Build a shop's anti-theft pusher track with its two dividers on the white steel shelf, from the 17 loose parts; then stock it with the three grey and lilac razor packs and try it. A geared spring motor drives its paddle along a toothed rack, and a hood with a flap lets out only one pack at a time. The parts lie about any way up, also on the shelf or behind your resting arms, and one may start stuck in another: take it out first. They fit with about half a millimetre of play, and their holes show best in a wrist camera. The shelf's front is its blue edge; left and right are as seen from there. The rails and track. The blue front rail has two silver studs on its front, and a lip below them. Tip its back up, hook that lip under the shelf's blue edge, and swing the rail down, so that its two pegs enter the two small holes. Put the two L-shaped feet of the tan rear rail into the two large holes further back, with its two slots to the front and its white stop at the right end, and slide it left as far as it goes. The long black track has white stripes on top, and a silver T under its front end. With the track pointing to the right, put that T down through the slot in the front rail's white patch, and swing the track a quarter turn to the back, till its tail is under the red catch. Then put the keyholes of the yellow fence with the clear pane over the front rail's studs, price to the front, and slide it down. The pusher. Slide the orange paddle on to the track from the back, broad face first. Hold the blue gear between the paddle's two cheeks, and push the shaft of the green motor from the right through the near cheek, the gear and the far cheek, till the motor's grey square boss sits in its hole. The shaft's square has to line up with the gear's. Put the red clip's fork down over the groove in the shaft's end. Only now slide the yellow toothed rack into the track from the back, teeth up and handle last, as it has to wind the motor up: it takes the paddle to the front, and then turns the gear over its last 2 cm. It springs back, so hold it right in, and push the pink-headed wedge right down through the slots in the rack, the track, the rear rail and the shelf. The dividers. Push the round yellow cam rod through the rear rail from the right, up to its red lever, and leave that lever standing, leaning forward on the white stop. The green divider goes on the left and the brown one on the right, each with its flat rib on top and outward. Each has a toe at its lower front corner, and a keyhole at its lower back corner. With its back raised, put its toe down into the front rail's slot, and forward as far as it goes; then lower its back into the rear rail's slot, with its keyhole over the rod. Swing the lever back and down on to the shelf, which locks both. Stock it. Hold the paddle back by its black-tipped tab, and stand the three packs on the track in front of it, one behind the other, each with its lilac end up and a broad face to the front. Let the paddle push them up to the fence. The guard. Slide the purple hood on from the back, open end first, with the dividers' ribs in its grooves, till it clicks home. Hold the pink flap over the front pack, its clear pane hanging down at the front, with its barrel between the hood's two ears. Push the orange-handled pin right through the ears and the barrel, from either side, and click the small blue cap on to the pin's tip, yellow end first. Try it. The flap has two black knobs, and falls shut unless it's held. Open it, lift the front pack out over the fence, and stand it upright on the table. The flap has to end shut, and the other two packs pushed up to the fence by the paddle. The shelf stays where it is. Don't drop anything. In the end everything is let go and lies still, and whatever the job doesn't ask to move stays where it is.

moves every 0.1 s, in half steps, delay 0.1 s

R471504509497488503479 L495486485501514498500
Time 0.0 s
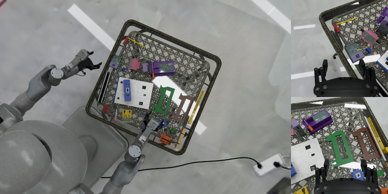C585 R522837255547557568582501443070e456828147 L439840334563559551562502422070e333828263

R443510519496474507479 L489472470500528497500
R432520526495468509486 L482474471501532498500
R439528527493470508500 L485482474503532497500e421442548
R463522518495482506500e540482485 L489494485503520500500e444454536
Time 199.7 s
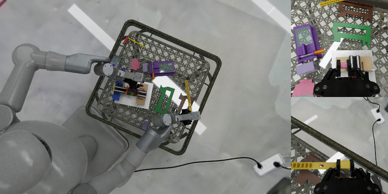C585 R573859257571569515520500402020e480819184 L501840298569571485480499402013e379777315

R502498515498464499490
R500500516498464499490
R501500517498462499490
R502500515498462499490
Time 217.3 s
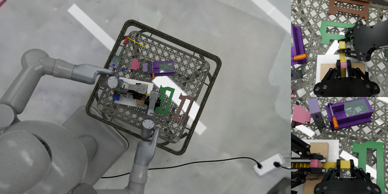C585 R519860286515568572598499480019e492811161 L505852285569571486480501402013e385785311

L499516502
L499516502
L499516502
L499512502
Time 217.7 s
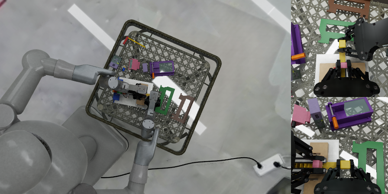C585 R519860286515568572598499480019e492811161 L505854286569571487480501402013e385786310

L499512502
L499516502
L499512502
L499508502
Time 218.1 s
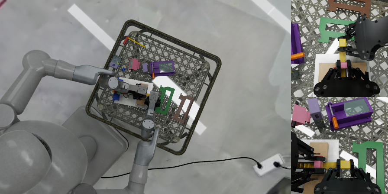C585 R519861286515568572598499480019e492811161 L505856286569571486480500402013e385786310

R496498502 L499506502
R496498502 L497506503
L497506503
L499504502
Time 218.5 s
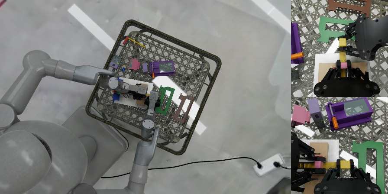C585 R519860286515568572598499480019e492811161 L505856285569571487480501402013e386787310

L499504502
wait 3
R497500500502500501514 L499500502500500500514
R497500500502500501506 L499500502500500500508
L499500502500500500506
hold
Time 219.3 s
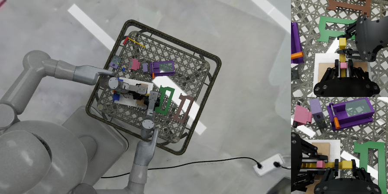C585 R518860286514568572598500481026e492811161 L505857286569571487480501402021e385787310

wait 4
R502492491 L489496501
R499484483 L479494503
R495468466 L458488511
R493456454 L441482512
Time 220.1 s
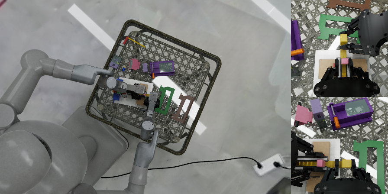C585 R517857283514568572598500480026e492809156 L501856286569571486480500402021e382785312

R490446438503490500500 L452466530509510505504
R495442427505482497500 L472452542519520509500
R503450423507480495500 L488456548522522506500
R499462428508480497500 L490474542519520506500
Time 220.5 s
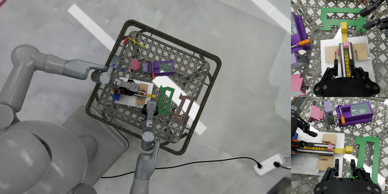C585 R513846271504564577600502493025e494802143 L493849292564576485468508406024e376778316

R501472438505484497500 L491488537518516507500
R501474438505484497500 L493490536518516507500
R498470435507482498500 L492492533518520507500e509474502
R503478439505484497500 L494492532516516506500e507480501
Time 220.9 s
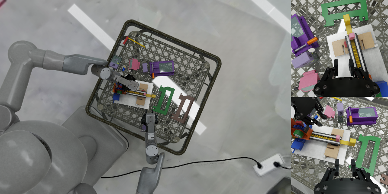C585 R512840260495559580600502505025e495791131 L490848298558580487457516411024e377772317

R500478439505482497500 L494494532516516506500
R497474434507480498500 L492496533518520507500
R502478440505484497500 L495494533516516506500
R502480440504484495500 L495494533516518506500
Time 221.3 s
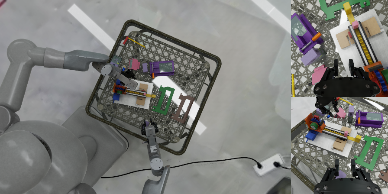C585 R510834248483554582598500520025e494777122 L488848305552585489445523420024e379767317

R498476435505480497500 L491498535518520507500
R506482441503484497500 L494496532516516506500
R509496468500494497500 L494498534518520507500
R508502491 L490500542521524510500
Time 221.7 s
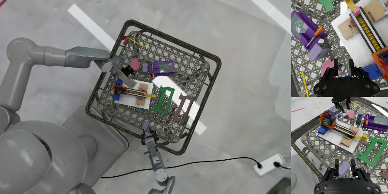C585 R508830238473551582595498532025e493764119 L486849312546589492432529433024e382762316

R505502497 L489500549523526510500
R507500498 L490500547523526510500
R507500498 L490502547525526511500
R506500500 L489502546525526511500
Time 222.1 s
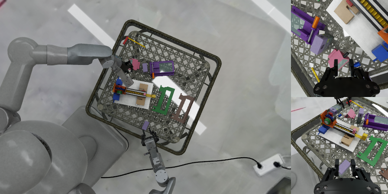C585 R508830237473551582595498532025e493763119 L483850321537593499418533453024e385758315

R506500500 L489502546523528510500
R506500500 L489504546523528510500
R506500500 L488506548523526510500
R506502500 L489506546523526510500
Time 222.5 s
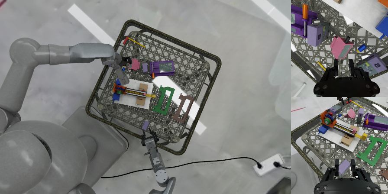C585 R508830237473551582595498532025e493763119 L480851331531595508408532476024e389755313

R506502500 L489506546525526511500
L489506546525526511500
L489508546523526510500e507508498
L490508547523526510500e503514500
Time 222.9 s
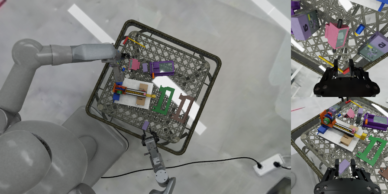C585 R509830237474551582595498532025e493763119 L477853341527594520404527501024e391755312

L489514540521526510500
L489514540522526511500
L487516542522526511500
L489518543522528511500e499520502
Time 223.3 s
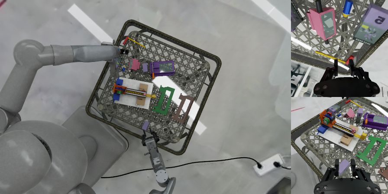C585 R509830237474551582595498532025e493763119 L475855350524592530404517523024e392757312

L489520543522526511500e496526505
L490522533516520509500
L493516523512516505500
L496514517510512504500
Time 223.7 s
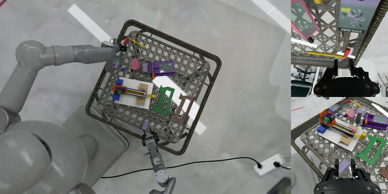C585 R509830237474551582595498532025e493763119 L473858357524589538408508539024e392760312

L497516513507510504500
L496516510506508502500e492526503
L498514509506506502500e489528506
L496516505503504503500
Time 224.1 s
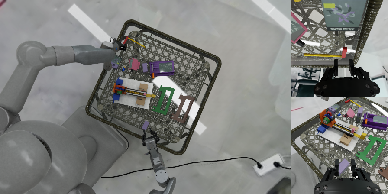C585 R509830237474551582595498532025e493763119 L472861361524587542411502546024e391762312

L498512506503506503500
L501510508504506501500
L499510507504504501500
L502506501
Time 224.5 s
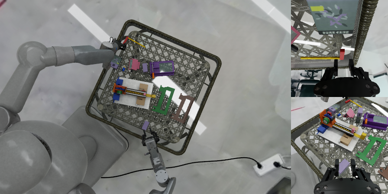C585 R509830237474551582595498532025e493763119 L471863363524586544413500549024e391765312

Le496510502
Le496508502
hold
hold
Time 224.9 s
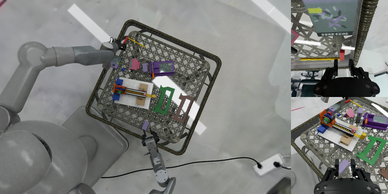C585 R509830237474551582595498532025e493763119 L471864363524586544413499550024e391766312

hold
L505514507497500500500
L509524511496500502500
L508522507
L509518502
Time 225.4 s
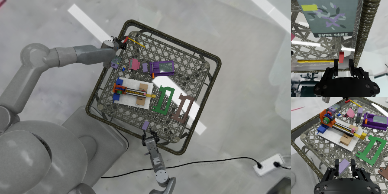C585 R509830237474551582595498532025e493763119 L472867364524587543413499549024e393769311

L506518505
L506514502
L503514503
L505514504
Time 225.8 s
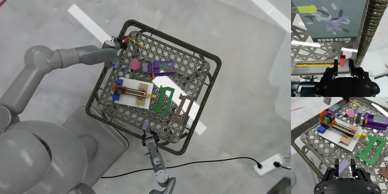C585 R509830237474551582595498532025e493763119 L473869366524587543413500549024e395772309

L505516504
L504510501
L503508500
L503508503
